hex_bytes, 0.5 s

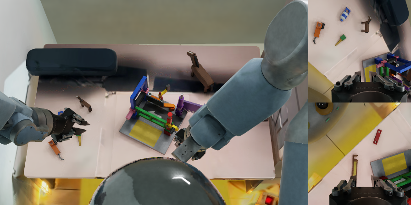R 81 1099 372, -15 98 15, -69 -21 69, 34. L -196 1041 423, 41 86 30, 52 -48 71, 20. Camera 1215, 0 90 43, 100 0 0

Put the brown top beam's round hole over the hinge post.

8497579949BD7D7862AEE800800800800800800CA3
